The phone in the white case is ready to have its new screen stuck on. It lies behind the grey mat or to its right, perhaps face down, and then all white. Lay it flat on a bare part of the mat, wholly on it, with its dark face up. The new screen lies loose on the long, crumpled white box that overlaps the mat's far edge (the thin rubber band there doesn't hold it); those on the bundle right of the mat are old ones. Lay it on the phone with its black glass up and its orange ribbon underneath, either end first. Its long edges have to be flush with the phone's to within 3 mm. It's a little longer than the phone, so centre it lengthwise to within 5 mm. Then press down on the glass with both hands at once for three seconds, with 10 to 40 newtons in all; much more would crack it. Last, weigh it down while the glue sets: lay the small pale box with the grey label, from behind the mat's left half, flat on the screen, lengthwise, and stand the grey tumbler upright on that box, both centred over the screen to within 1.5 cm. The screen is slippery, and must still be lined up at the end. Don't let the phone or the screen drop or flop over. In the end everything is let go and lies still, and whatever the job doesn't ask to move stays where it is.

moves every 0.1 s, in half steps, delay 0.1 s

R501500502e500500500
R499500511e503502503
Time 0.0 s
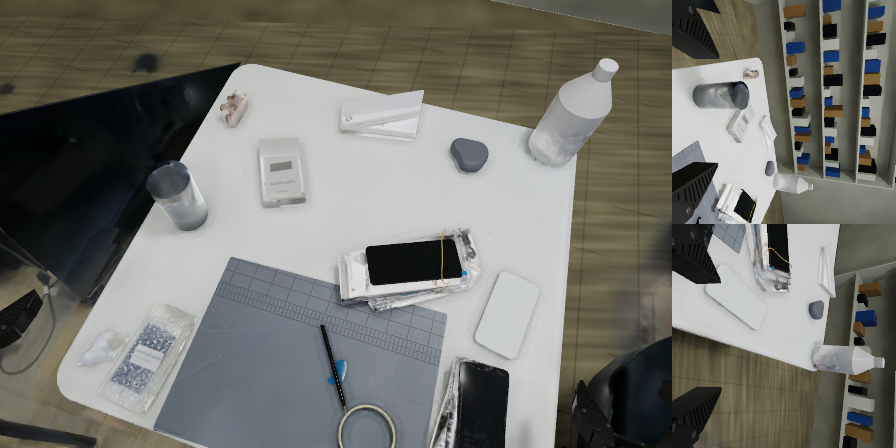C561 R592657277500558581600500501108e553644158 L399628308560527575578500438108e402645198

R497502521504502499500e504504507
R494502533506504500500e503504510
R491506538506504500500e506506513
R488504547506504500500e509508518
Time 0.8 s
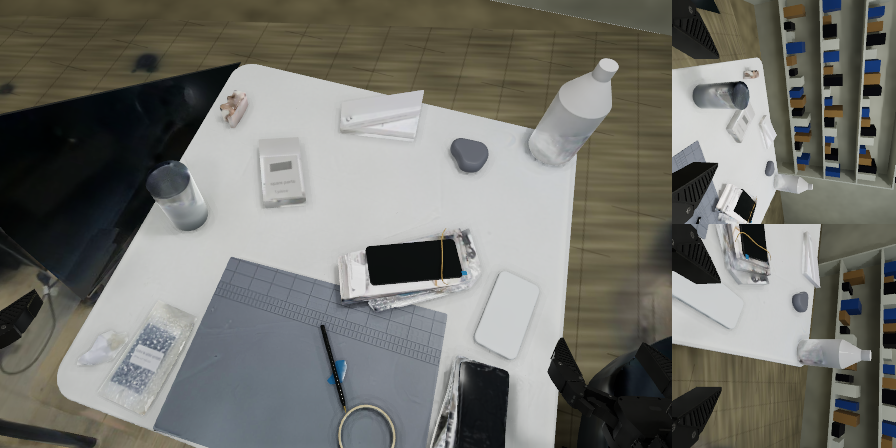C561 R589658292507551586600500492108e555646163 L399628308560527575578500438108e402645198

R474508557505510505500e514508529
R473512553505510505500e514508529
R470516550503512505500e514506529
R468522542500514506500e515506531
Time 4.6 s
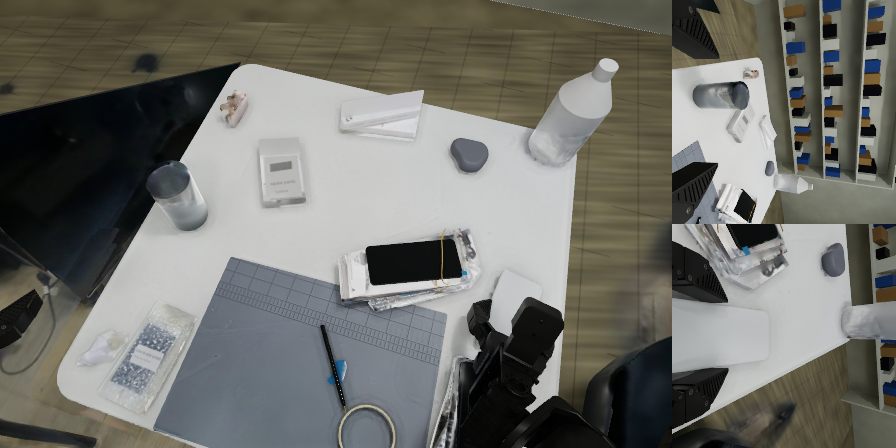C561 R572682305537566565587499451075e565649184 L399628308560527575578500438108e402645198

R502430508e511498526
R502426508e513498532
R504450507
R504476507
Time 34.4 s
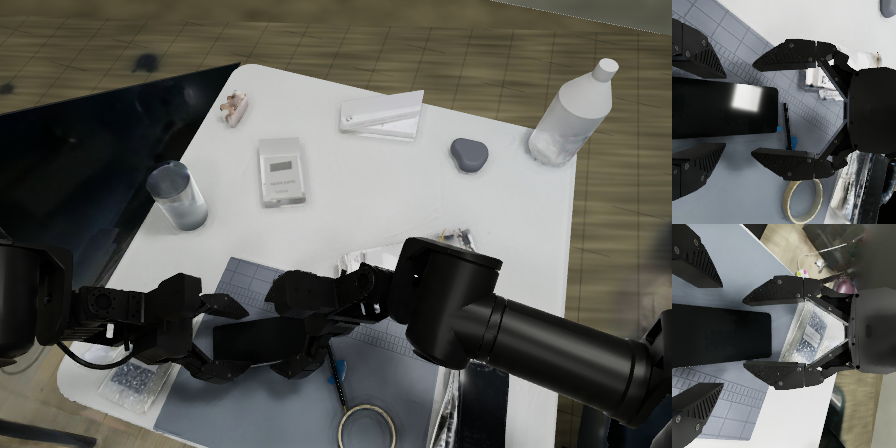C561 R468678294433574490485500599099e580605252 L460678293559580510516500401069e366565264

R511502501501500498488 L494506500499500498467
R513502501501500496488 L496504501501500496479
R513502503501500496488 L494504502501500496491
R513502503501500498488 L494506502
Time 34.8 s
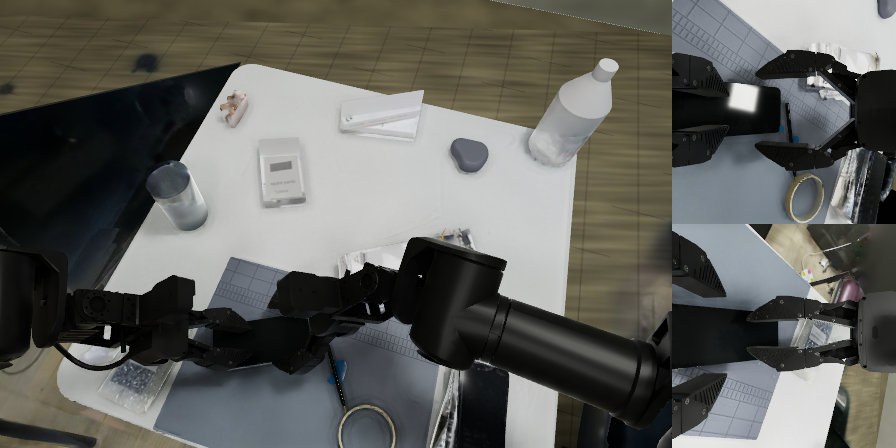C561 R470679294435575490485500599084e581604251 L459678292561578510515500401033e365566264

R513504501501500498488 L496504501501500496500
R511504501501500498488 L498504501
R509502502499500498488 L494506500
R507504502499500498488 L498506501
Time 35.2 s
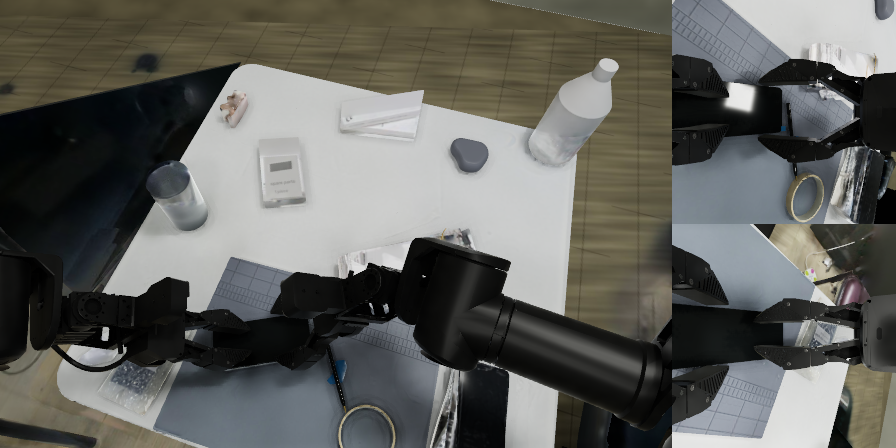C561 R472679294436576491485500599069e582603251 L459679292563577510515500401031e365567263

R505506503499500498488 L498508501
R504508501500500500488 L500510500
R502508499500500500488 L498510501
R502510499500500500488 L500508500
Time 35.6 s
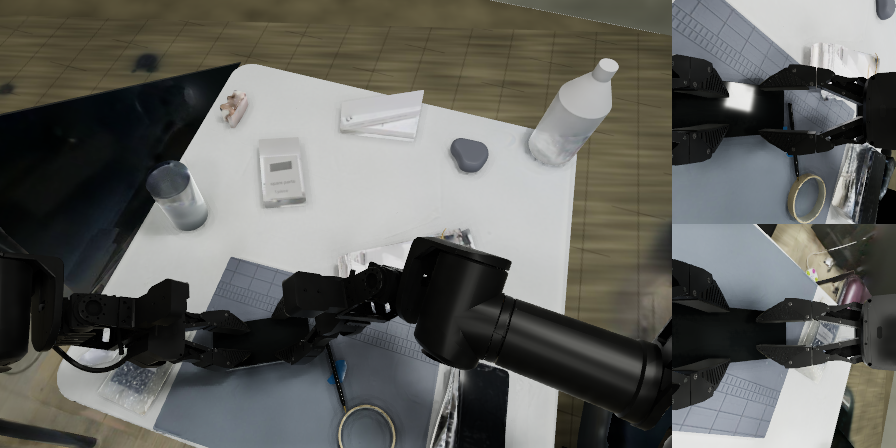C561 R473680295436576491485500599053e582603251 L458680292563577510515500401031e364568263

R502510499500500500488 L498510501
R500510500500500500488 L496512501
R500510500499500498488 L494514500
R501514498499500498490 L492516500
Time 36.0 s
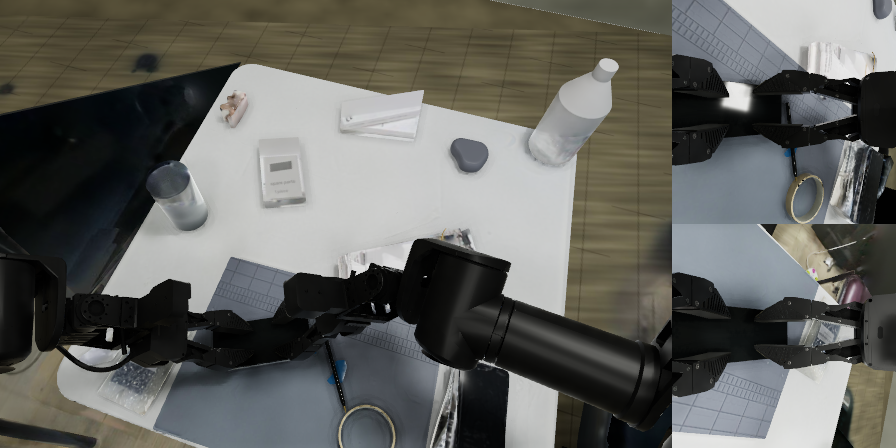C561 R472681295436576491485499599039e581604251 L460680293564576510515500401031e364570263

R505514497499500498494 L489516499
R508514498 L489516499
R508514498 L487516499
R508514498 L487516497
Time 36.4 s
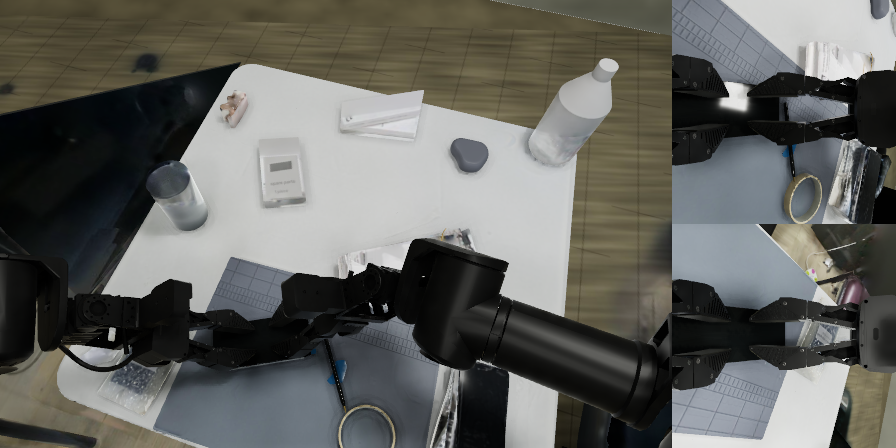C561 R472681295436576490484499599032e581604251 L460680293565575510515500401031e364571263

R508514498 L485516498
R508514498 L485516498
R508514498 L485516498
R508514498 L485516498
R508514498 L485516498
R508514498 L485516498
R508514498 L485516498
R508514498 L485516498
R508514498 L485516498
R508514498 L485516498
R508514498 L485516498
R508514498 L485516498
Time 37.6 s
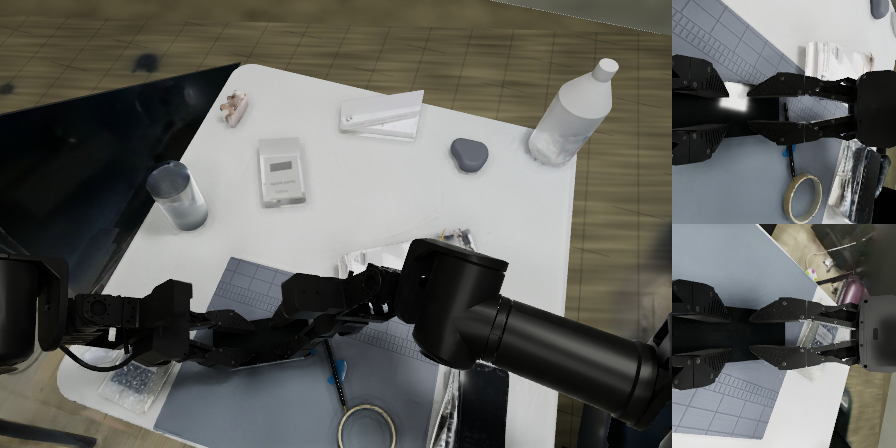C561 R472681295436576490484499599032e581604251 L460681293565575510515500401031e364571263

R508514498 L485516498
R508514498 L485516498
R508514498 L485516498
R508514498 L485516498
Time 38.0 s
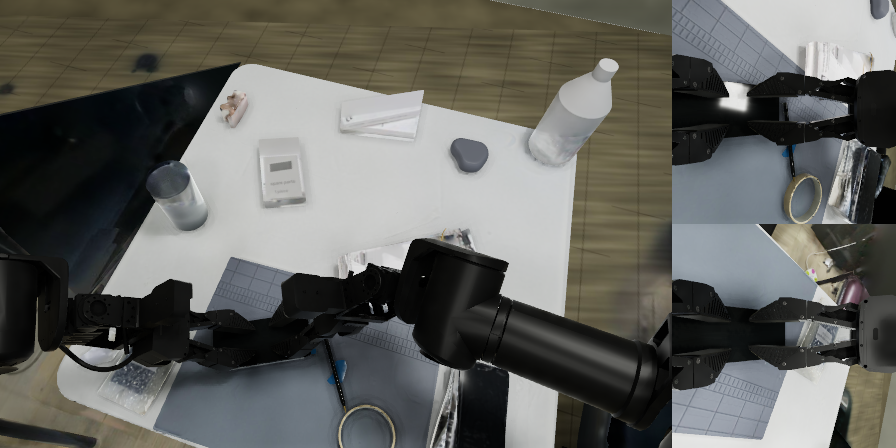C561 R472681295436576490484499599032e581604251 L460681293565575510515500401031e364571263

R508514498 L485516498
R508514498 L485516498
R508514498 L485516498
R508514498 L485516498
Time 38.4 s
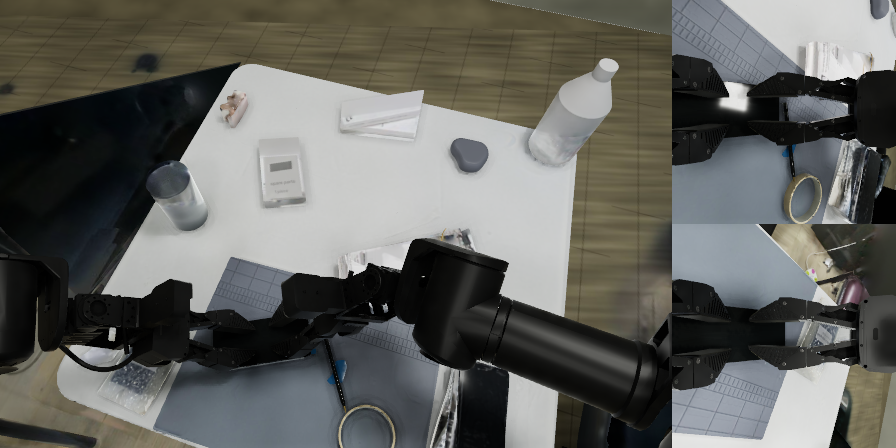C561 R472681295436576490484499599032e581604251 L460681293565575510515500401031e364571263

R508514498 L485516498
R508514498 L485516498
R508514498 L485516498
R508514498 L485516498
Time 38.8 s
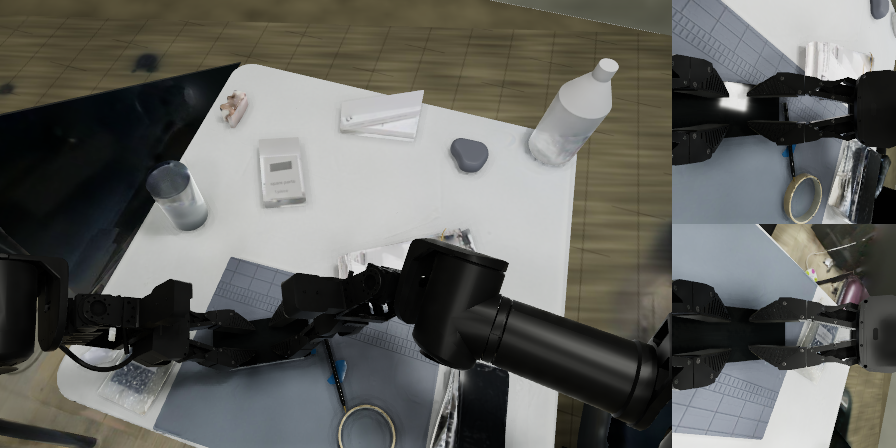C561 R472681295436576490484499599032e581604251 L460681293565575510515500401031e364571263

R508514498 L485516498
R508514498 L485516498
R508514498 L485516498
R508514498 L485516498
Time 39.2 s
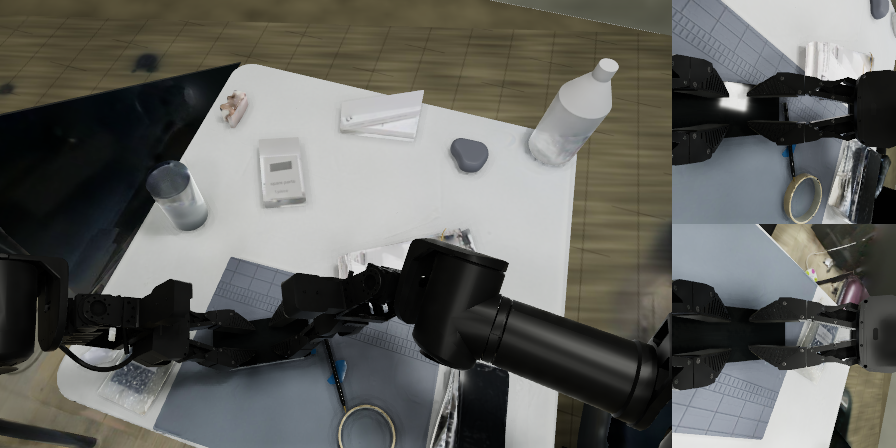C561 R472681295436576490484499599032e581604251 L460681293565575510515500401031e364571263

R508514498 L485516498
R508514498 L485516498
R508514498 L485516498
R508514498 L485516498
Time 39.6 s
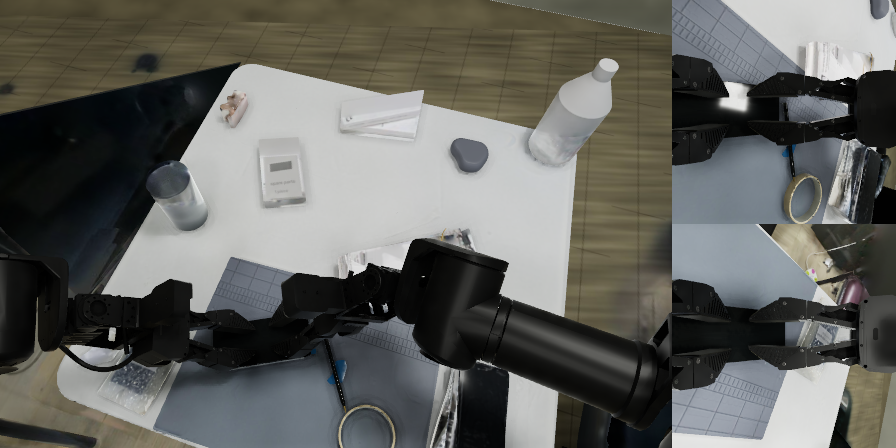C561 R472681295436576490484499599032e581604251 L460681293565575510515500401031e364571263

R508514498 L485516498
R508514498 L485516498
R508514498 L485516498
R508514498 L485516498
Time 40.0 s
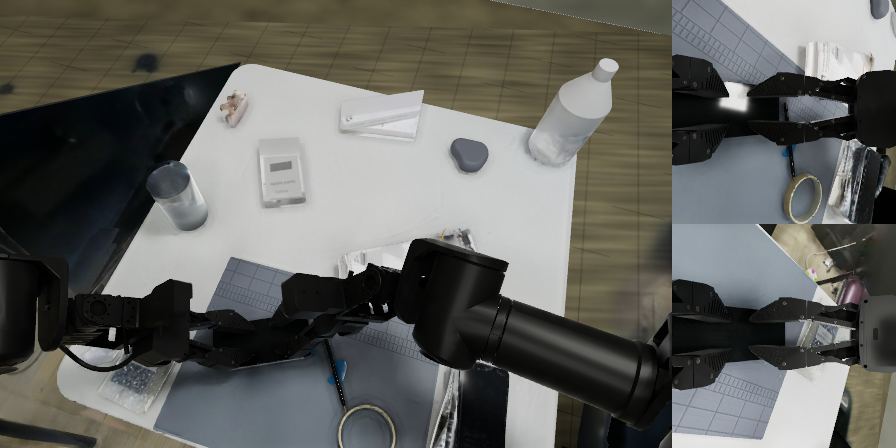C561 R472681295436576490484499599032e581604251 L460681293565575510515500401031e364571263

R508514498 L485516498
R508514498 L485516498
R508514498 L485516498
R508502498 L485504498
R508490498 L485492498
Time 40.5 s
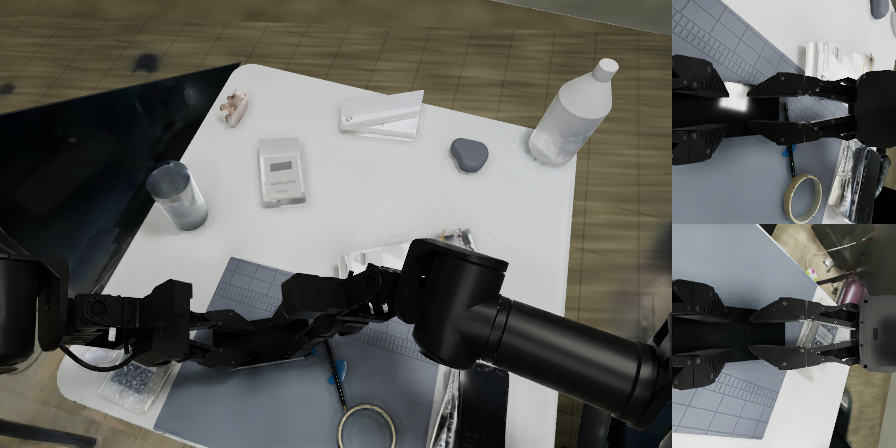C561 R472681295436576490484499599032e581604251 L460680293565576510515500401031e364570263

R508482500499502498540 L489484499501500502540
R505474503500500500540 L498476501502500499540
R503472503500500500540 L498476501500500500540
R503472503500500500540 L499476502500500500540
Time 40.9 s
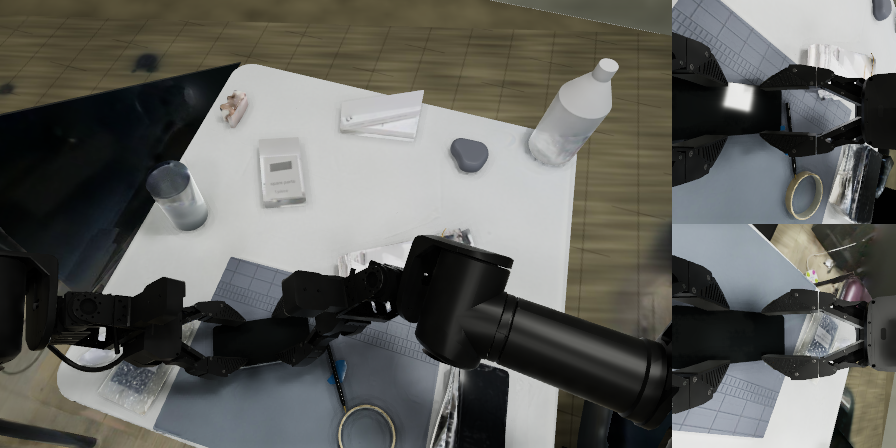C561 R473678294437577490485500599065e582602251 L458677292563577510515500401063e365565263

R502482501502500499538 L501486502500500500539
R501492502502500499526 L502494499500500500528
R500498500500500500513 L500498500500500500516
L501500502502500499506
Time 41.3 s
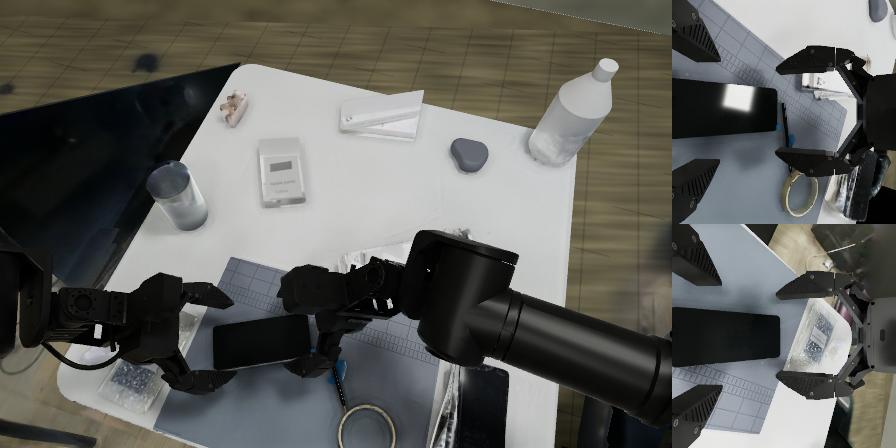C561 R473675294437577490485500599106e583601252 L458675292563577510515500401105e366561263

L501500502
hold
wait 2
R521482501501502498500e517478495
R561446496505508495500e553432482
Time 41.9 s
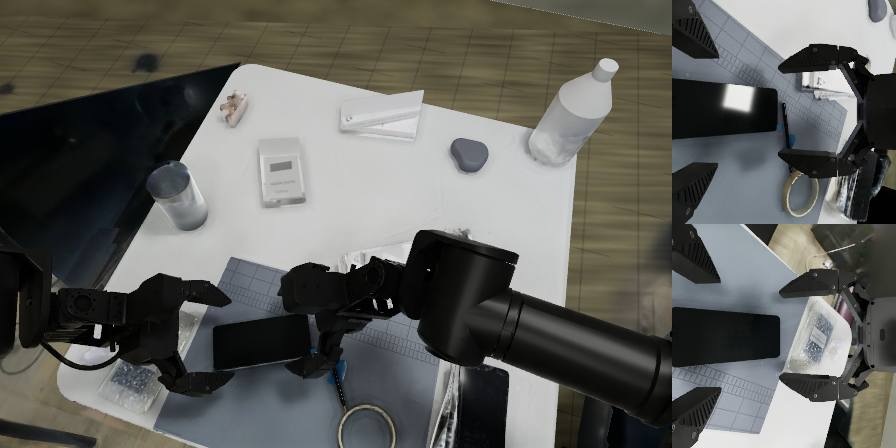C561 R474675294437577490485500599108e584599251 L458675292563577510515500401108e366561263

R592418488508512492500e576396465
R579428485506510492500e562410462
R539466492505504495500e528456480
R512494497
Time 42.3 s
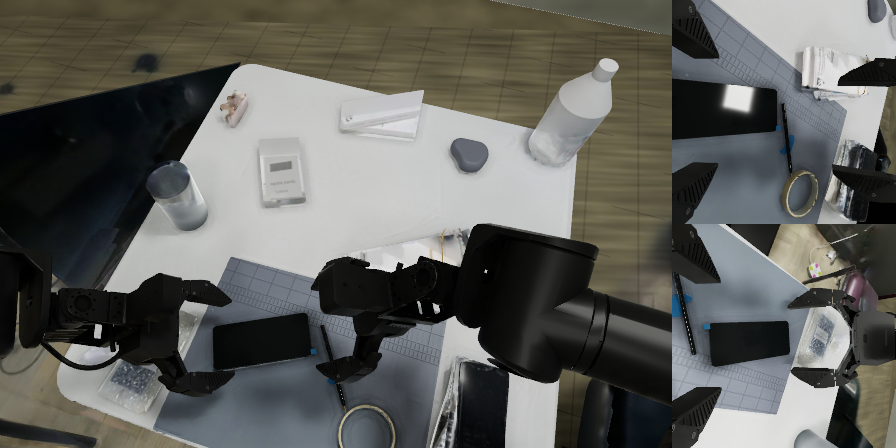C561 R487662292439579497492497600108e594585246 L458675292563577510515500401108e366561263

hold
hold
hold
L499498504499498498500e499502498
L501494520501490496500e494508493
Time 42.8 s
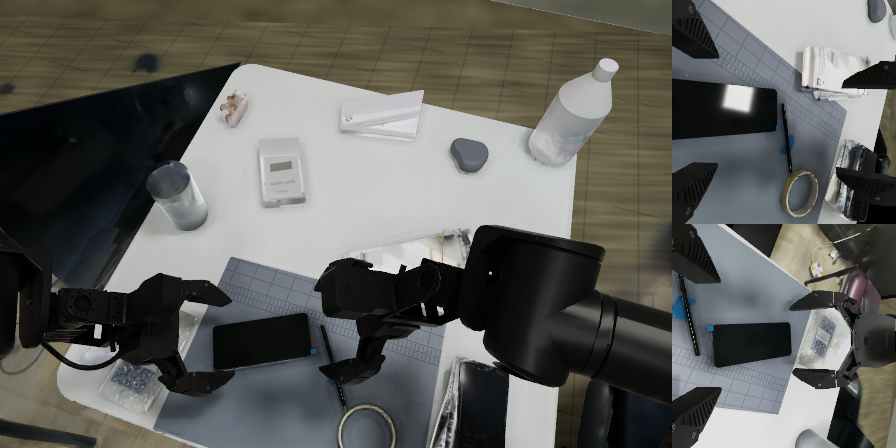C561 R488661292440580497492497600108e595584246 L458675293564576510515500401108e366562263

L505490540504480493500e488516487
L506486561507472488500e483528482
L506482577505464482500e480538480
L504478592506456478500e480548479
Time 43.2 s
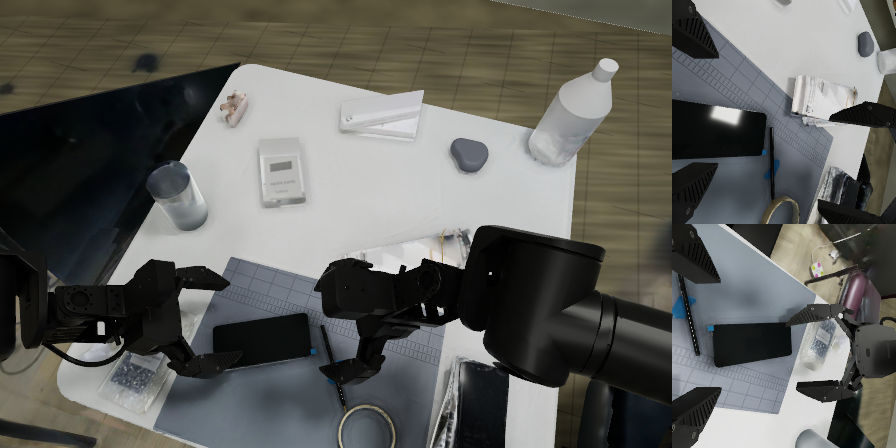C561 R488661292440580497492497600108e595584245 L459672302567571523531502405108e363566260

L502476601506452476500e482556480
L501476603503450474500e486564485
L500480608503446472500e492572492
L503486603499446473500e501578502
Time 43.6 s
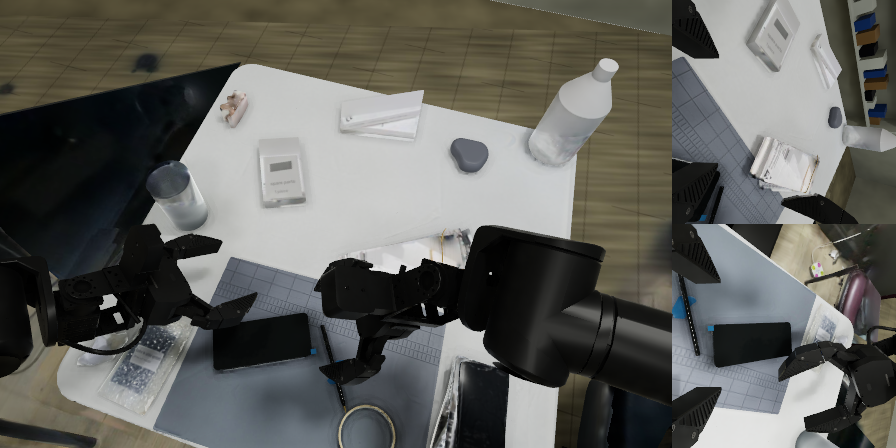C561 R488661292440580497492497600108e595584245 L460668324565557550563496423108e360578257

L507496595495450474500e509580512
L516500589493452475500e521578525
L523510579488456478500e531572539
L535516567485462483500e543560551
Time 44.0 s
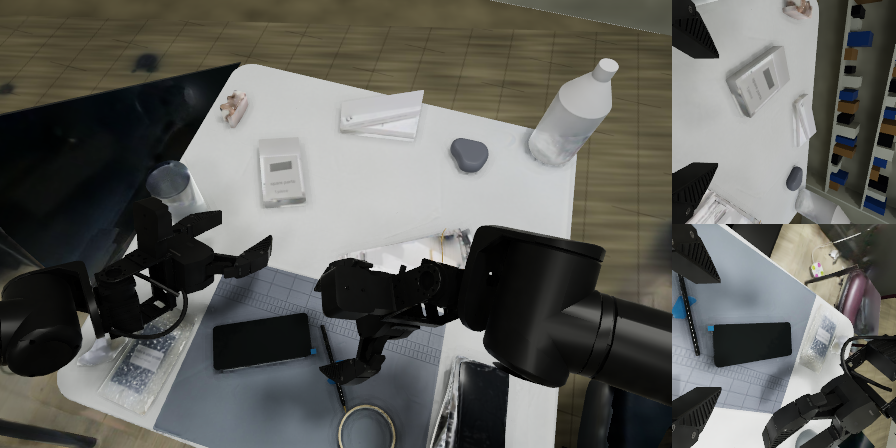C561 R488661292440580497492497600108e595584245 L461668343551550570585479452108e363594261

L543518561484466488500e552548563
L548522549484470494500e560536569
L549520543486474502500e565520574
L545514537488478508500e570504574
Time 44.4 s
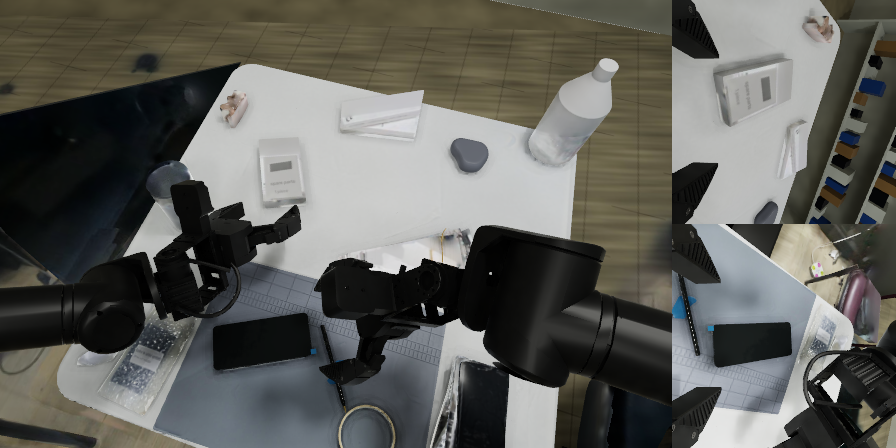C561 R488661292440580497492497600108e595584245 L470673355536556575593469479108e374604273

L537508536490480511500e569488572
L524500537494482516500e570474568
L512492536496484522500e566464561
L500482537498484523500e562456552
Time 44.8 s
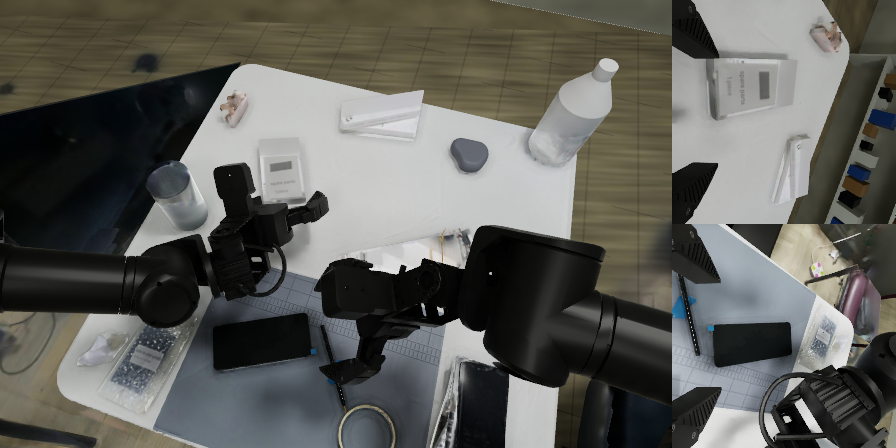C561 R488661292440580497492497600108e595584245 L476675361518564574597477496108e388602287

L490474538502484522500e555454543
L481470536504484522500e549454535
L478468533505486519500e543456528
L479470529506488515500e532460520
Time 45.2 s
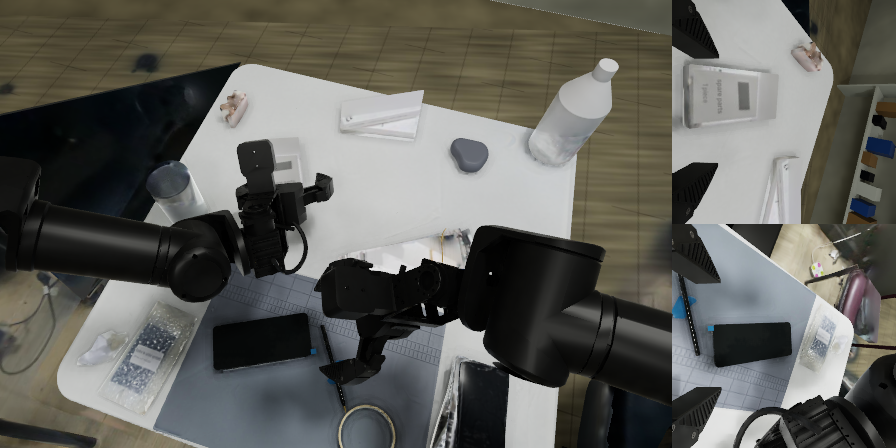C561 R488661292440580497492497600108e595584245 L473670368499566575599493508108e399593295

L481476522505490511500e524472512
L487486512502494508500e512484507
L495494505e505492503
hold
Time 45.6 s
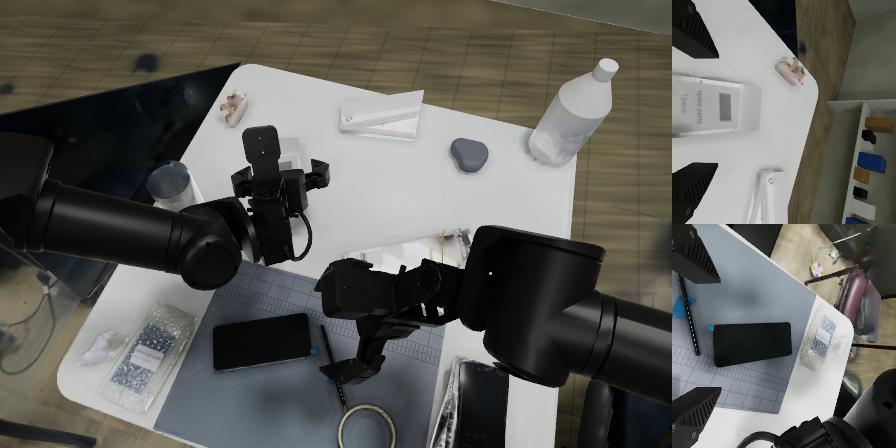C561 R488661292440580497492497600108e595584245 L470666372490563577599499514108e404588298

hold
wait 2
L497510505
L497520511
L495528512
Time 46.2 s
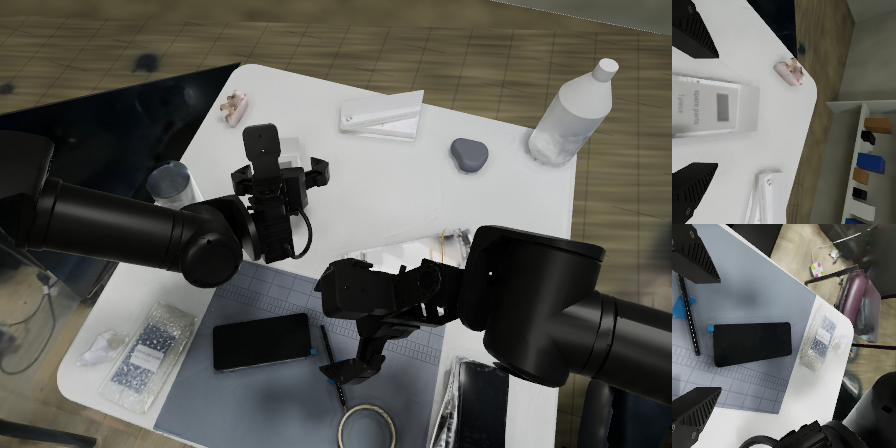C561 R488662292440580497492497600108e595584245 L470667373489563577599500514108e404588298

L495530512
L495528512
L495528512
L495528512
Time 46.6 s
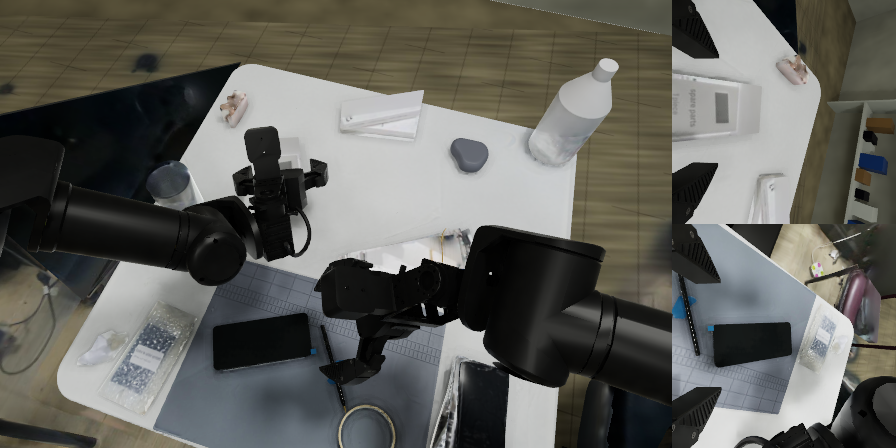C561 R488662292440580497492497600108e595584245 L469672376489563577599500514108e406590299

L495528512
L495528512
L495528512
L495526512
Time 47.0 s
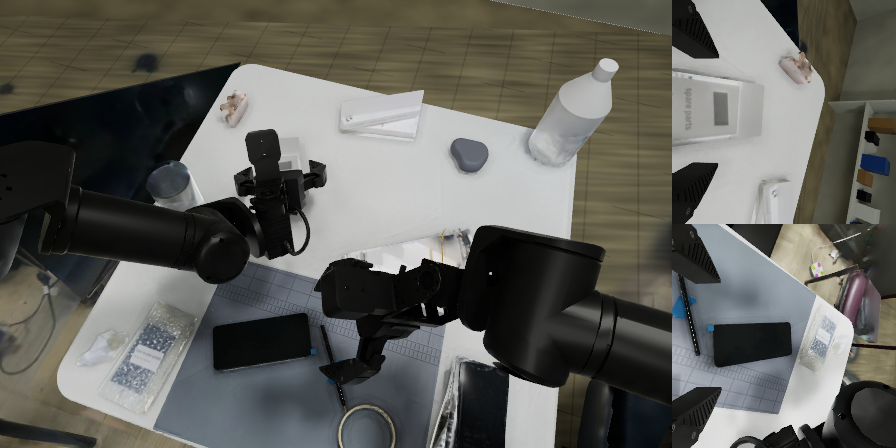C561 R488662292440580497492497600108e595584245 L468677378489563577599500514108e408593299

L495526514
L498518507
L497516505500498500500
L498518509
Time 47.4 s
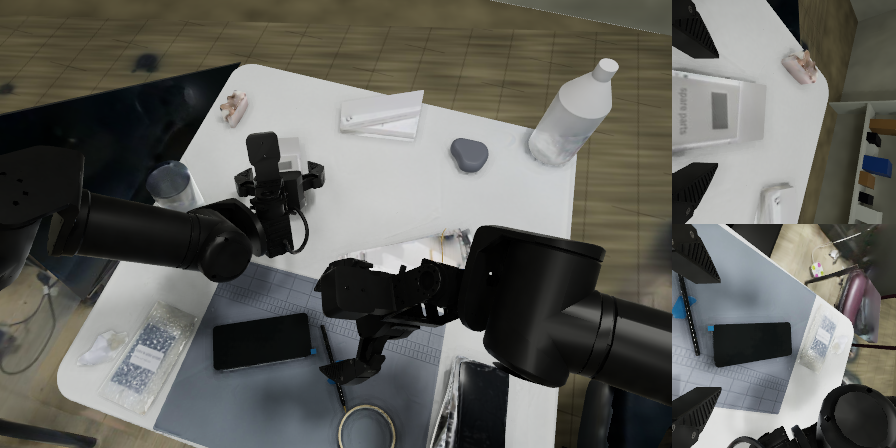C561 R488662292440580497492497600108e595584245 L467681381489563577599500514108e409595299

L500518506
L498516507
L500516506
L498516507
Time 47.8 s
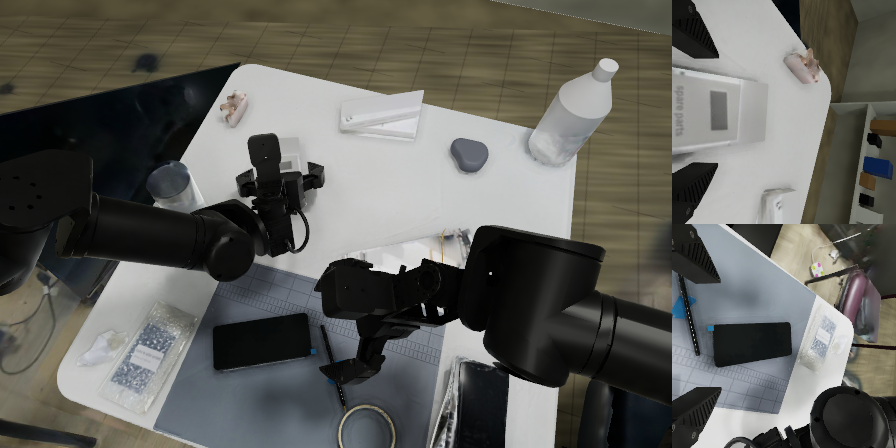C561 R488662292440580497492497600108e595584245 L467684382488563577599500515108e411597299

L499514504
L500508500500500500494
L501504498500500500494
L501502498500500500494
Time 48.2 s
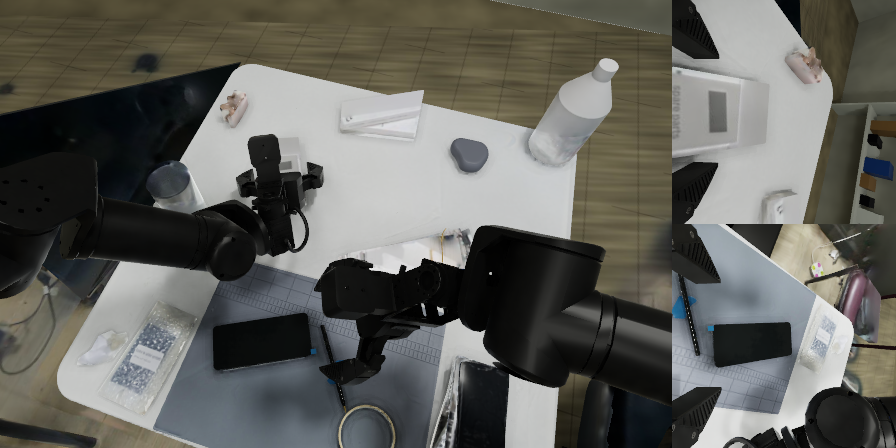C561 R488662292440580497492497600108e595584245 L467685383488563577599500515107e412598299

L500502500500500500488
L502502499500500500488
L501502498500500500488
L501502498498500499488
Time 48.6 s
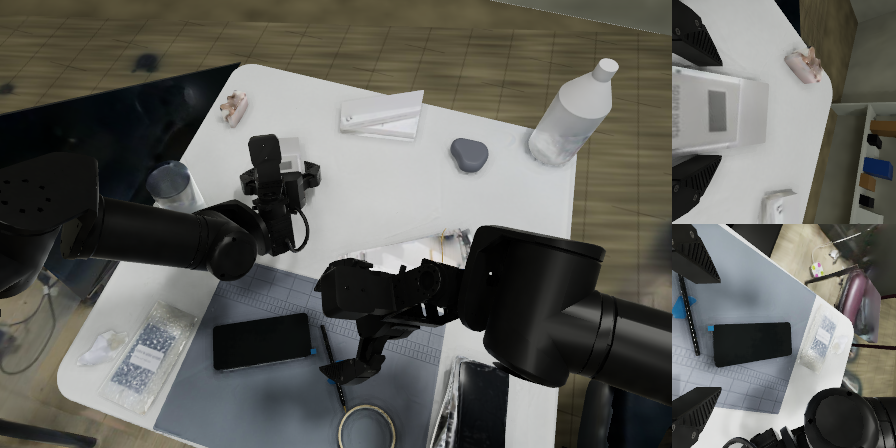C561 R488662292440580497492497600108e595584245 L467685384488563577599500515094e412598299

L499502498498500499488
L499502498500500500488
L500500500500500500488
L500500500500500500488
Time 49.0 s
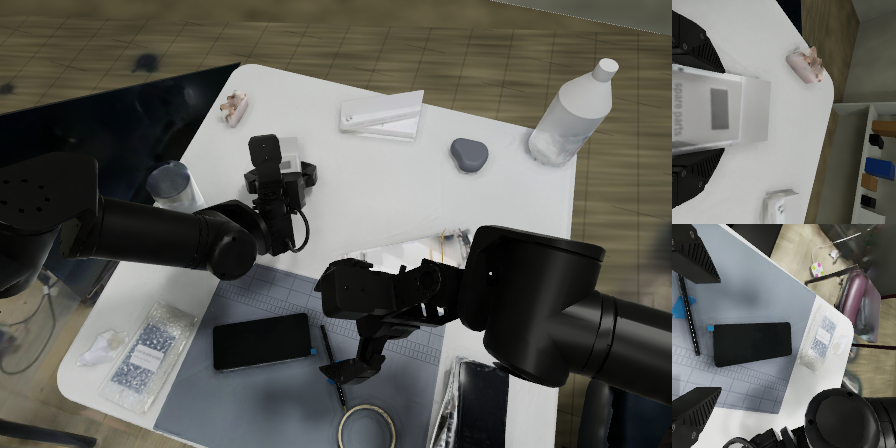C561 R488662292440580497492497600108e595584245 L467686383488563577599500515081e412598299

L500502500500500500488
L499502498500500500488
L499502498500500500488
L499502498500500500494
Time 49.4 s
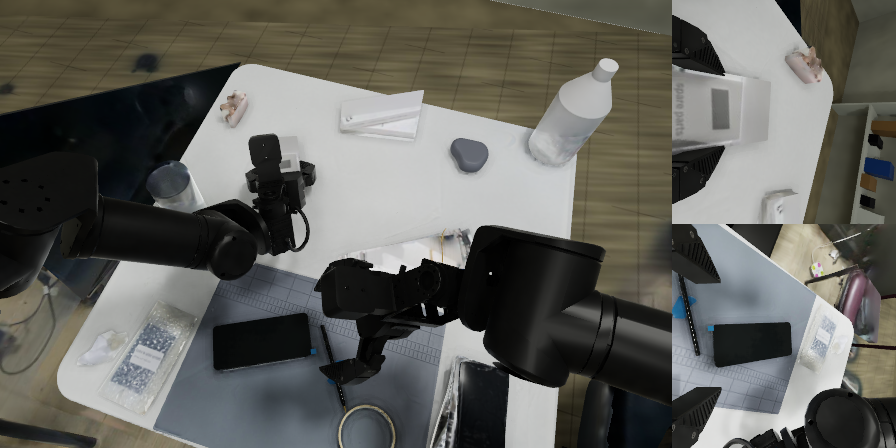C561 R488662292440580497492497600108e595584245 L467685384488563577599500515077e412598299

L499502498500500500494
L499494498500500500494
L499484498500500500504
L500476500
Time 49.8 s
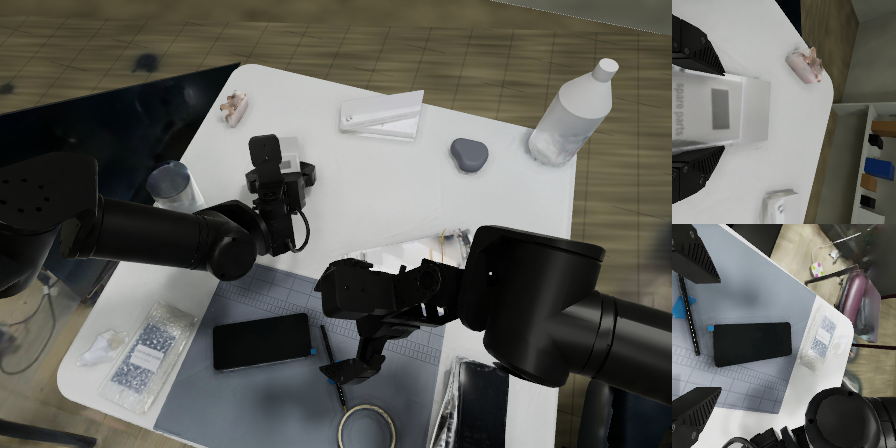C561 R488662292440580497492497600108e595584245 L467685383488563577599500515077e412598299

L501472504
L501472504
L501472502
L501482502
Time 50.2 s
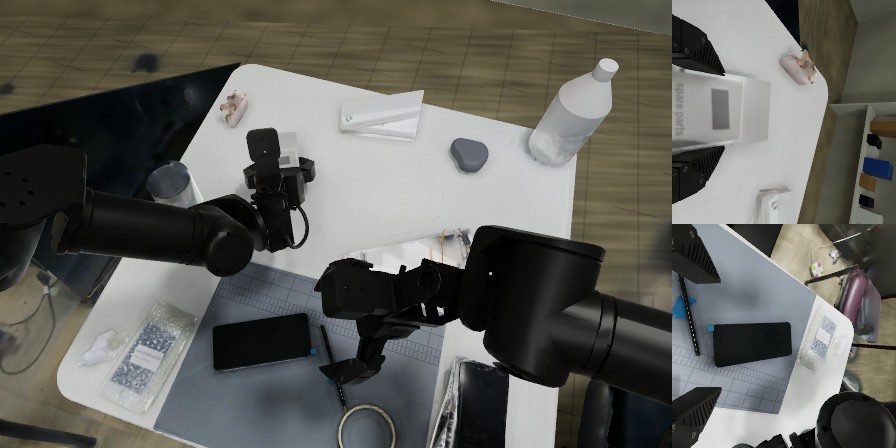C561 R488662292440580497492497600108e595584245 L467681383488563577599501515077e410595299

L503492503
L501496502
L501496502
L501496502
L501496502
L501496504
L501496502
L501498502
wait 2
L502498501499502498500e496500499
L507494502503510497500e486498495
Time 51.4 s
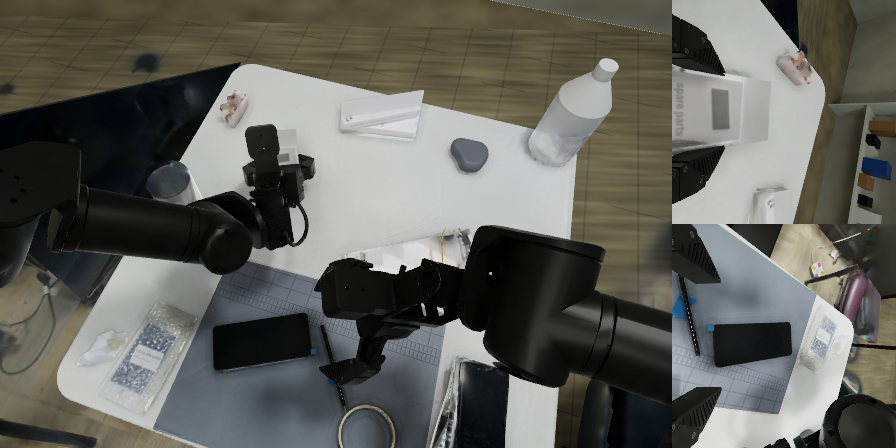C561 R488662292440580497492497600108e595584245 L467679383488563577599500515077e409594299

L510488499505520497500e471496491
L514486492505528497500e457494487
L519482485507536494500e445492480
L527480470509544494500e437492474
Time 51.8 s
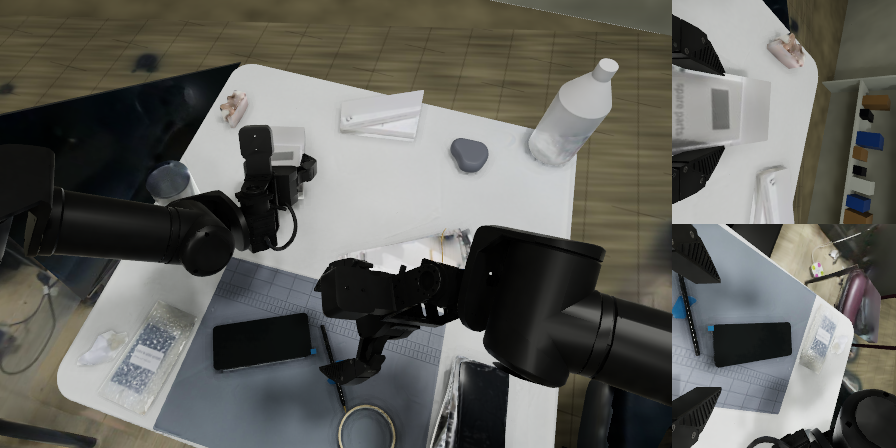C561 R488662292440580497492497600108e595584245 L470676383504560580600497497077e402593297

L526480451507550494500e429492465
L526480429505554495500e424490456
L522478411507556496500e422490449
L520480389505558497500e422492442
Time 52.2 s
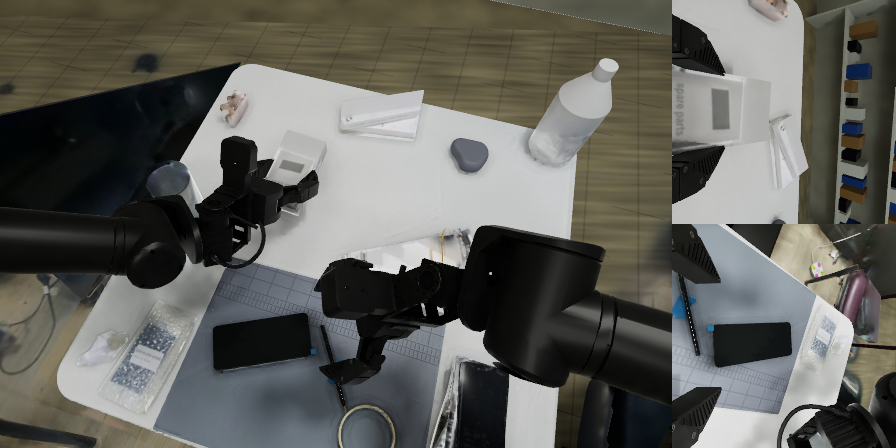C561 R488662292440580497492497600108e595584245 L477671371537554575591494459077e387591289

L511488371502558499500e424492433
L506488360502556501500e429494428
L498492354501554502500e434496423
L490496349499552504500e441498419
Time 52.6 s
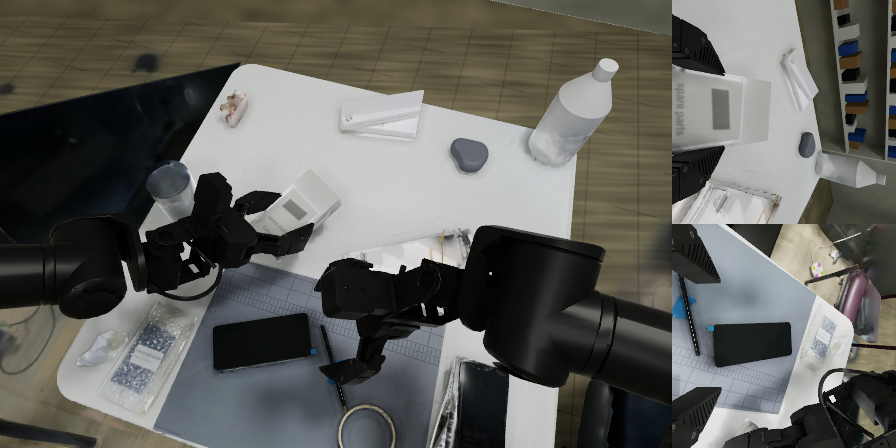C561 R488662292440580497492497600108e595584245 L479668344566552554565497424077e372590275

L482500356500548506500e447498419
L476502366498544509500e456500423
L471508377498538509500e465500424
L471508392498532509500e471502431
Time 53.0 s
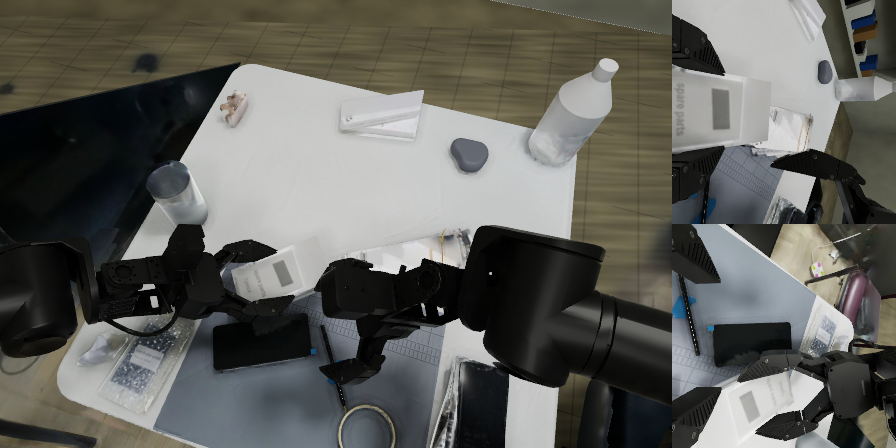C561 R488662292440580497492497600108e595584245 L475669314577557528534500406077e362590259

L474508410498526509500e479504437
L479504431498518509500e485504450
L483504451498512507500e490502463
L490500472499508502500e494500479
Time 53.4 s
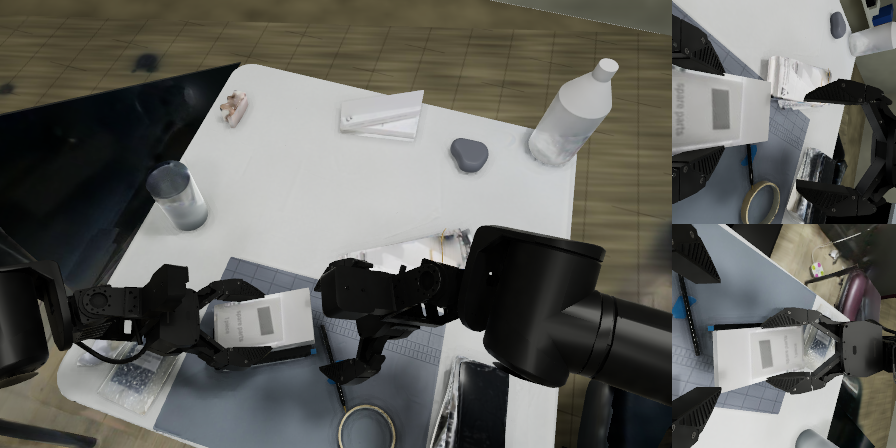C561 R488662292440580497492497600108e595584245 L469672297577563514518500402077e357590247

L497498490e498500492
hold
hold
hold
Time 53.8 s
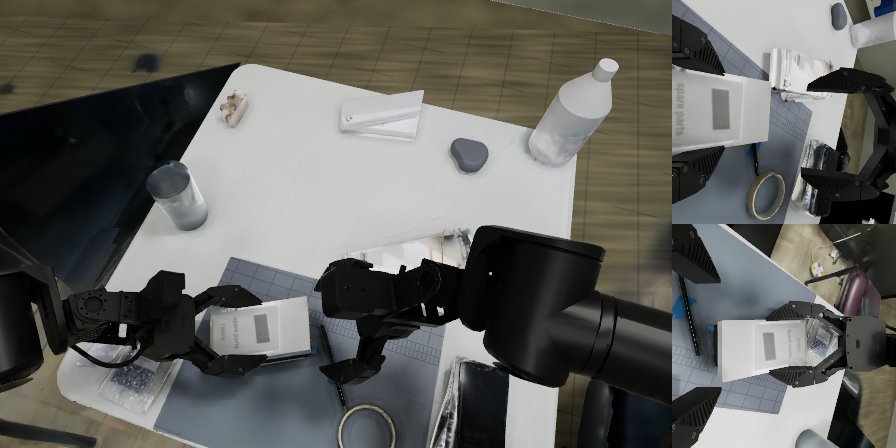C561 R488662292440580497492497600108e595584245 L469671295577563512515500401077e357590245

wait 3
L499508498
L499512498
L500516500
L500514500
L500514500
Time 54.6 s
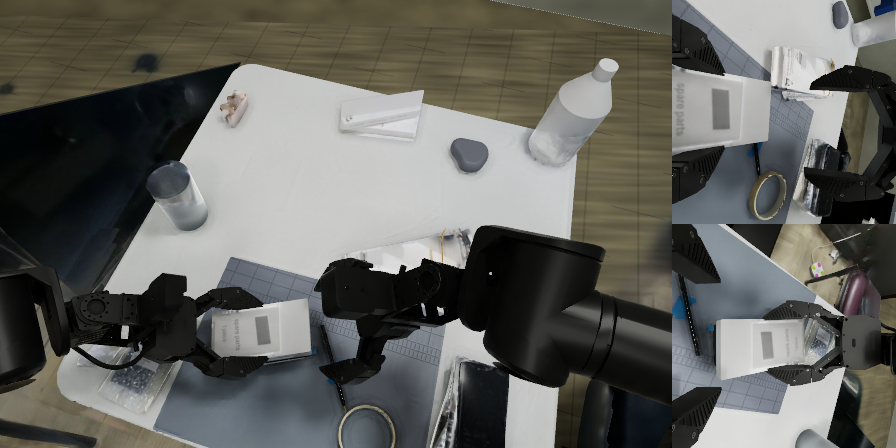C561 R488662292440580497492497600108e595584245 L469673294577563512515500401077e357590246

L500512500
L499512498
L498512501
L498510501
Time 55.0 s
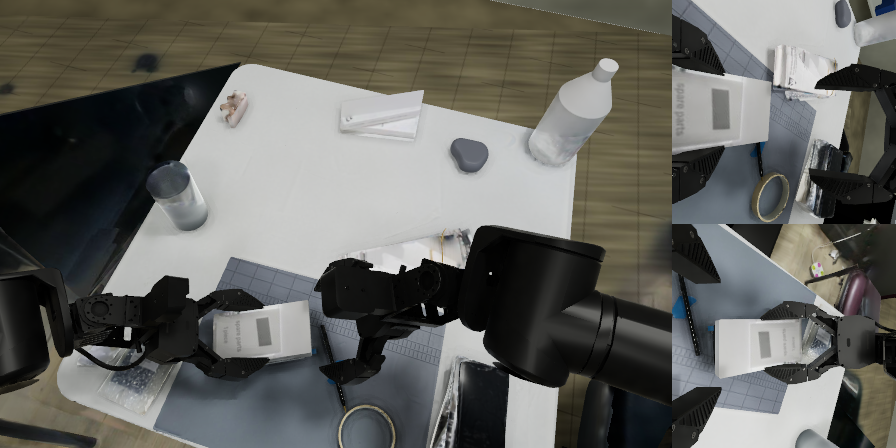C561 R488662292440580497492497600108e595584245 L469675294577563512515500401077e358590248

L500510500
L499508498
L499508498
L500508500
